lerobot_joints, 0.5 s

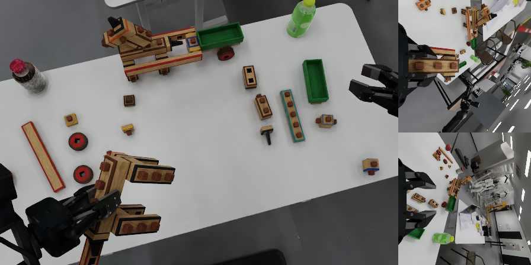R joints 27 -68 -23 -109 -72 24 26, 474 -368 317, 72 59 -37, 55 -81 -21, 49. L joints -72 98 -68 -132 120 40 -11, 348 181 406, 35 -81 -48, -59 -58 56, 31. Camera 239 46 1045, 27 -7 -96, -25 -97 0
{"right_j1.pos": 26.8, "right_j2.pos": -68.3, "right_j3.pos": -22.6, "right_j4.pos": -109.3, "right_j5.pos": -71.9, "right_j6.pos": 23.9, "right_j7.pos": 25.6, "right_grip.pos": 46, "left_j1.pos": -71.7, "left_j2.pos": 97.9, "left_j3.pos": -68.3, "left_j4.pos": -132.4, "left_j5.pos": 120.4, "left_j6.pos": 40.2, "left_j7.pos": -11.2, "left_grip.pos": 29}

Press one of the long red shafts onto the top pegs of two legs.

{"right_j1.pos": 26.8, "right_j2.pos": -68.3, "right_j3.pos": -22.6, "right_j4.pos": -109.3, "right_j5.pos": -71.9, "right_j6.pos": 23.9, "right_j7.pos": 25.6, "right_grip.pos": 46, "left_j1.pos": -67.8, "left_j2.pos": 87.8, "left_j3.pos": -70.5, "left_j4.pos": -135.4, "left_j5.pos": 130.7, "left_j6.pos": 30.9, "left_j7.pos": 21.1, "left_grip.pos": 0}
